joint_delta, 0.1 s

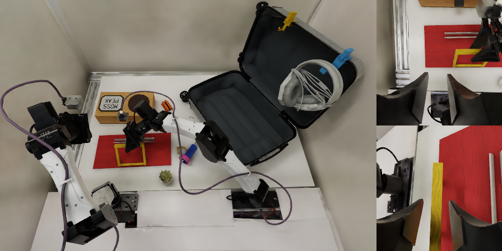R joints 55 144 121 -19 -50 8, 226 259 91, -36 83 -43, 80 3 -60, 41. L joints 30 55 76 -73 18 21, 192 369 278, 67 3 -74, 4 -100 -1, 29. Camera -180 5 950, 52 -2 -86, -2 -100 2

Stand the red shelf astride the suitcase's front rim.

R499501500500499500459 L500500500500500500501
